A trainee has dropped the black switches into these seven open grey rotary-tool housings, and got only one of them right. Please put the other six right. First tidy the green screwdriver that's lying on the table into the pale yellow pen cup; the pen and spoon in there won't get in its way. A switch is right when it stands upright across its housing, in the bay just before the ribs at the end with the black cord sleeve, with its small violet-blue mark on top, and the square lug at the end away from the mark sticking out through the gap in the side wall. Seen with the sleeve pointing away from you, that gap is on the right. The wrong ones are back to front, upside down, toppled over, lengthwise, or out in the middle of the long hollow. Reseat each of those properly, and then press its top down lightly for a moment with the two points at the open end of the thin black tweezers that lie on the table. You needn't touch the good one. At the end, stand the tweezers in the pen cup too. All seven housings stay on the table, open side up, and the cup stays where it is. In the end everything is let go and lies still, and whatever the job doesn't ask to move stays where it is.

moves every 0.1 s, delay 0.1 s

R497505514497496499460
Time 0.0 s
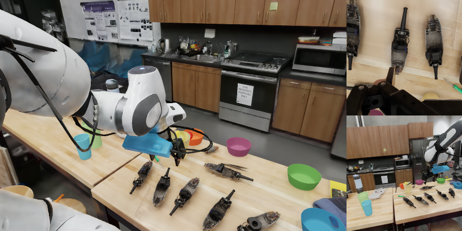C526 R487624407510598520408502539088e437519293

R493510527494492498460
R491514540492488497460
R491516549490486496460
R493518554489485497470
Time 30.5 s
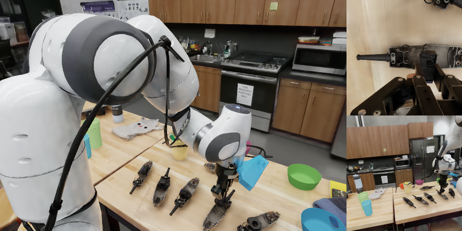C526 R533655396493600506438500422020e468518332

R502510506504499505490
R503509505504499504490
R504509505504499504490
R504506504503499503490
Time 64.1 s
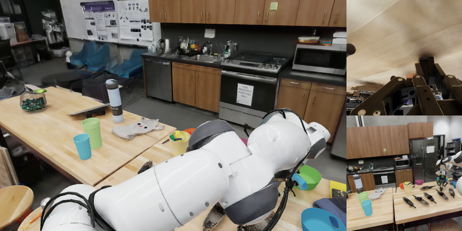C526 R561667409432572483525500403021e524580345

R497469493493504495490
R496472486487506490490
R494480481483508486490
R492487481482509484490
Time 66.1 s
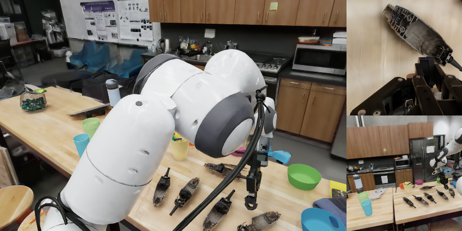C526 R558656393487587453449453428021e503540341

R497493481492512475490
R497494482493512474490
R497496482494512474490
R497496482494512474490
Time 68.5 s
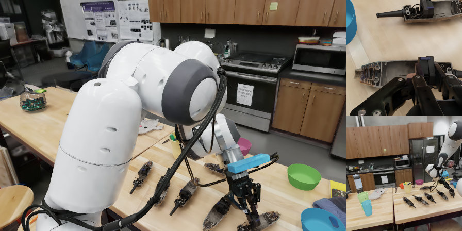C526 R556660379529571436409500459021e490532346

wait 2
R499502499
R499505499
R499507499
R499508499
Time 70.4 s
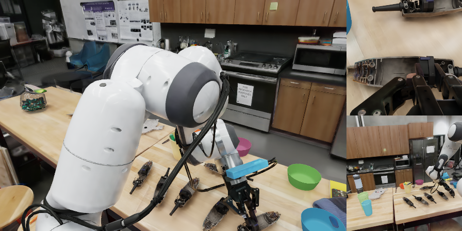C526 R555664379529571436409500459021e491533347

R502500502
hold
hold
hold
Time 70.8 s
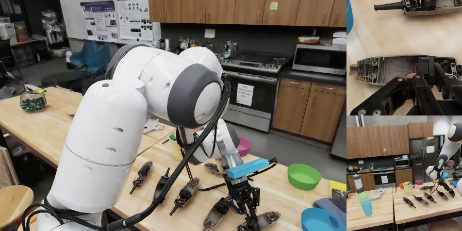C526 R556664379529571436409500459021e492534348

R499499499
R499499499
R499499499
R499499499
R499499499
R499499499
R499499499
R499499499
R499499499
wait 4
R499499500499499500514
R499499500499499500513
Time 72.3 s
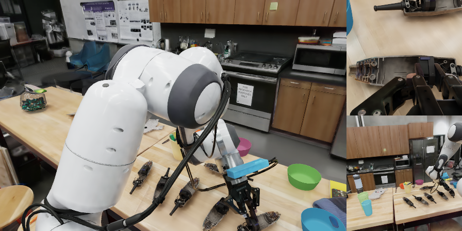C526 R555664379529571436409500459021e492534348

R500499500500499500513
R500499500500500500505
R499495502
R498491505
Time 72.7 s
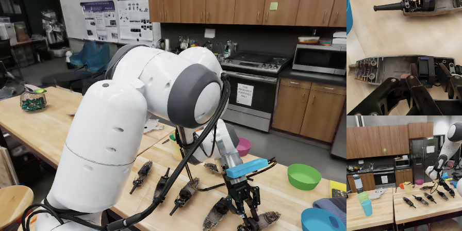C526 R555664379529571435409500459034e492534348

R496481510
R494471514
R483470520503502500500
R471471525506503501500
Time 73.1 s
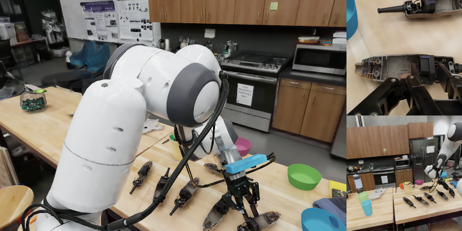C526 R555660382530570435409501459034e491533348

R467477524508504501500
R462483523509505501500
R459489521510507500500
R456494521511509499500
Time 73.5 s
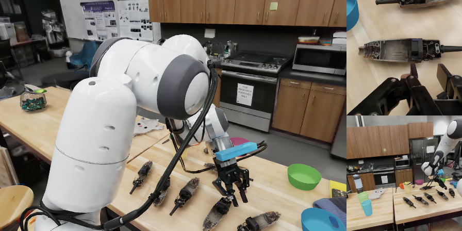C526 R547655391528575440408503461034e486530348

R465496515509507499500
R465498516510507499500
R463498519512508499500
R459499523514509499500
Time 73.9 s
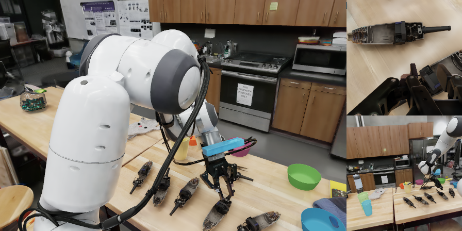C526 R537653398525578443406506467034e482528348

R467498517511507499500
R466497517511507499500
R463497519512508499500
R459498523513509499500
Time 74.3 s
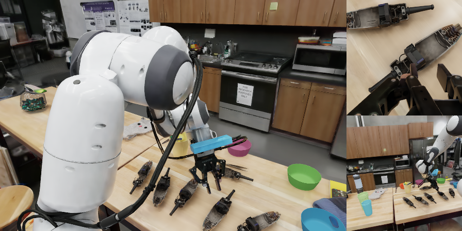C526 R527653405522583449404509473034e479527347

R467497517511508499500
R466497518511508500500
R465497520512509500500
R461497523513510500500
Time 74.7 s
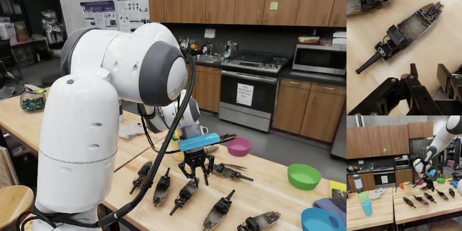C526 R517653412519587455403511480034e476525347

R469497517510508500500
R467497518510508500500
R465497520511509500500
R461497524512510500500
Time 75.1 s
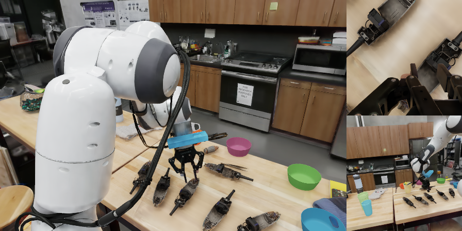C526 R507653418516591461402512487034e474525347

R469497517510508500500
R468497518510509500500
R466497520511510501500
R462497523512511501500
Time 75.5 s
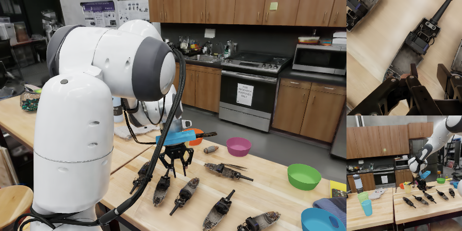C526 R497652425513594468401512494034e471524348

R470497517510509501500
R469496518510509501500
R467496520510510501500
R463496524511511501500e483495498
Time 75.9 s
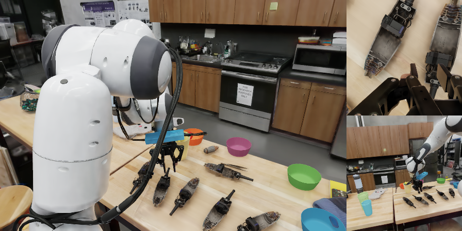C526 R488652432510596475401510502034e470524349

R470496518509509501500e484495498
R470496519510509501500
R470495522511510502500
R467495525511512502500
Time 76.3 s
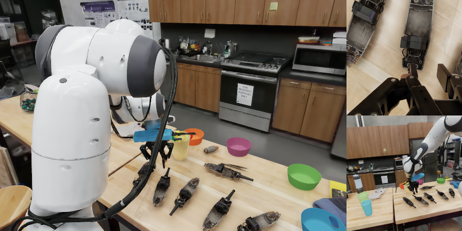C526 R477652439507598482401508509034e467524350

R475496518509510502500
R473497519509510502500
R473498520509510503500
R472499521509510503500
